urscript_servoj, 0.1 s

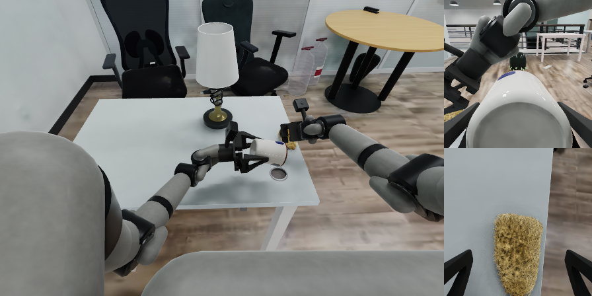R joints -31 18 -25 -58 33 30 0, 687 -210 60, 70 12 -71, 18 -98 1, 89. L joints -11 10 -23 -65 21 -24 -75, 520 -65 138, 0 -100 9, -100 0 0, 72. Torso joints 667. Base. Camera 63 59 625, 69 0 -72, 0 -100 0
servoj([-0.5356, 0.3087, -0.4329, -1.0159, 0.5845, 0.5150, -0.0069]) # right
rq_move(2) # right
servoj([-0.1962, 0.1711, -0.3943, -1.1270, 0.3751, -0.4133, -1.3171]) # left
rq_move(50) # left
set_torso([0.667])
set_base([0.000, 0.000, 0.0000])

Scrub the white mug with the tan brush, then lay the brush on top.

servoj([-0.5411, 0.2449, -0.3909, -0.8981, 0.5041, 0.4636, -0.0542]) # right
rq_move(0) # right
rq_move(167) # left
set_base([0.000, 0.000, 0.0002])
